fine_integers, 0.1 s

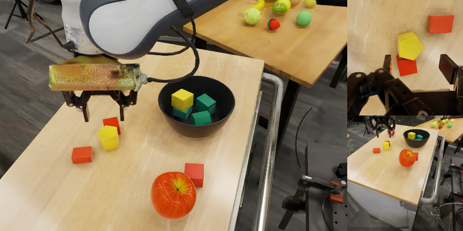R 658 14 81, 2 3 -100, 94 35 3, 66. Camera 389 438 549, 20 -69 -69, -96 -28 0
65846,1387,8050,-17930,-25769,-605,6613

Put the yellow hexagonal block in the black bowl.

65806,1389,8362,-18250,-25544,-128,6533
